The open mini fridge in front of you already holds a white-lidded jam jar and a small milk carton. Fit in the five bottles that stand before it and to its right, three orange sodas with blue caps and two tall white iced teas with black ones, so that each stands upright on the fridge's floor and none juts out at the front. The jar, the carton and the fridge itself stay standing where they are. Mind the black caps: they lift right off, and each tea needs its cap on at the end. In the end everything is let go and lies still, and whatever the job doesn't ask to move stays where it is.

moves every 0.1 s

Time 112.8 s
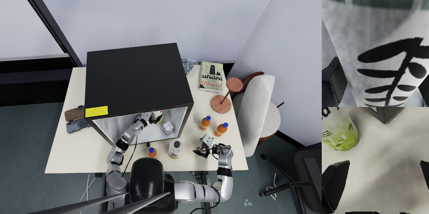C563 R549737310433566535556514581084e567706250 L494720356567521571573496432066e438715287

L502504499
L502504499
L502503499
L503503499
L502504499
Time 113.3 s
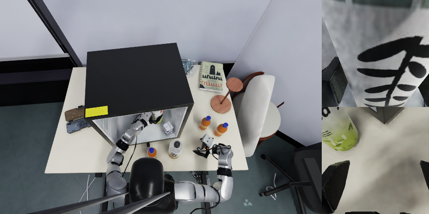C563 R549737310433566535556514581084e567706250 L494720356568520571573498431066e438716286

L502503499
L502502499
L501502499
L501502499
hold
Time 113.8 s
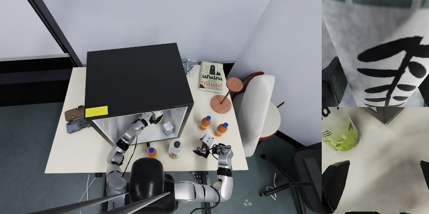C563 R549737310433566535556514581084e567706250 L495720356567521571572499431066e438715287

hold
L500501500499500500518
L500502500499500500518
L500501500500500499515
L501487503504500497500
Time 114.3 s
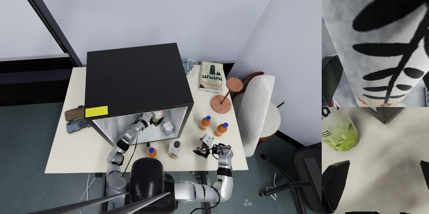C563 R549737310433566535556514581084e567706250 L495724355567526570572498431082e438716286

L501488503504500497500
L500490502503500498500
L500492502
L494496494
L488497488
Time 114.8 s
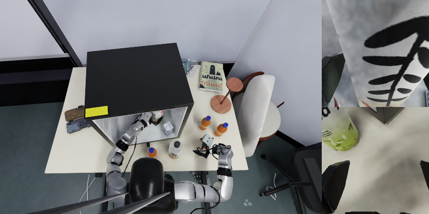C563 R549737310433566535556514581084e567706250 L493721355567522571573499431083e437716285

L483498480
L482500477
L483498474501500499500
L486498472503499499500
L484500467505498499500
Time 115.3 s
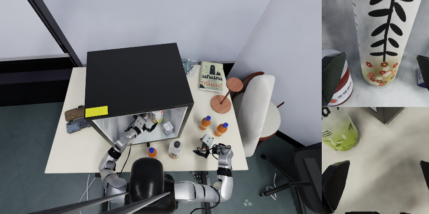C563 R549737310433566535556514581084e567706250 L485722346566521572573500432083e429719278

L481502464506498498500
L476503459507498497500
L473503456509498497500
L472504455509499498500
L473503457510499497500
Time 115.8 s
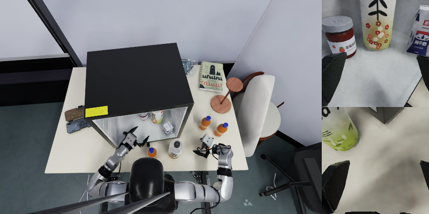C563 R549737310433566535556514581084e567706250 L473727327563515576577502436083e418721255

L476503455509500497500
L477505453508501497500
L486505451508503496500
L493506450507503496500e513489451
L505509448505503495500e519493455
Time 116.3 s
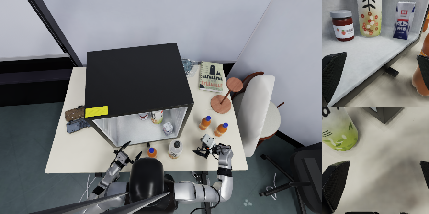C563 R549737310433566535556514581084e567706250 L464731304564502577577504436083e419715229

L514511446504504495500
L523511454502505495500
L527511460501505494500
L528509474500504494500
L528509482499503495500
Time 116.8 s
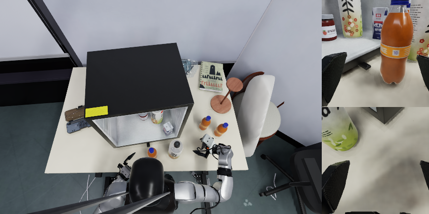C563 R549737310433566535556514581084e567706250 L473734291566492574575503434083e427716218

L519508488497502497500
L511507490496501498500
L505505492496501499500
L504505492496501499500
L503505493496501499500
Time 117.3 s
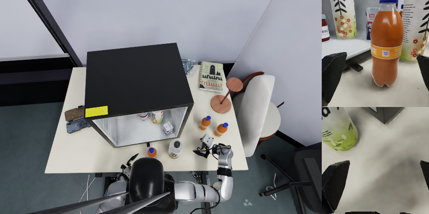C563 R549737310433566535556514581084e567706250 L476734289567491573574503432083e429717218

L503504493496501499500
L503503494497500499500
L502502496
L501501498
hold
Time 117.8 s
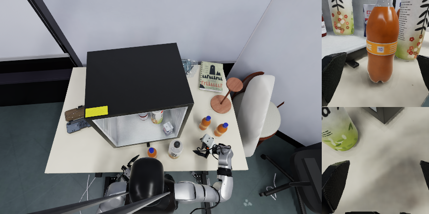C563 R549737310433566535556514581084e567706250 L477735288568492573573500432083e429717217

hold
hold
hold
L505501505
L511502510500500499500
L518503517
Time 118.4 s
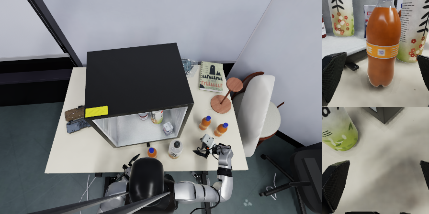C563 R549737310433566535556514581084e567706250 L479735290567491574574500433083e431719219

L522503521
L524503523
L524502523
L519502518
L514502512
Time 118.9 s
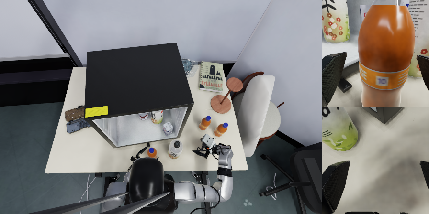C563 R549737310433566535556514581084e567706250 L488736300567491573574500433083e436727226

L507503506499500500460
L503502502500500500460
L501500501500500500460
L501498501501501500460
L501498501501501500460
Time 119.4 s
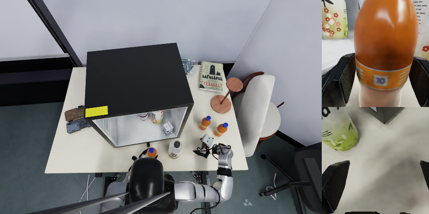C563 R549737310433566535556514581084e567706250 L489737300567492574574499433055e436728226

L501498501501500500460
L501488501
L501479501
L501468500
L501460500502501498490
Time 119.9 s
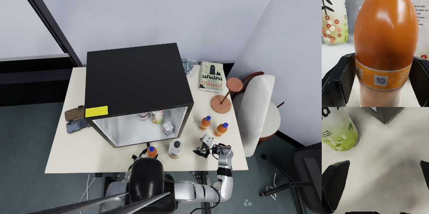C563 R549737310433566535556514581084e567706250 L489733301567494574574499433055e436728226

L500472500
L500483500
L499493501
L499493501
L499493501503500498490
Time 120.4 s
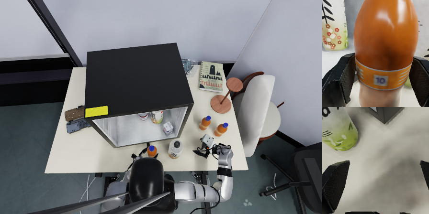C563 R549737310433566535556514581084e567706250 L489728301568494573573499432055e435727226

L500493500503500498490
L500494500
L500497500
hold
hold
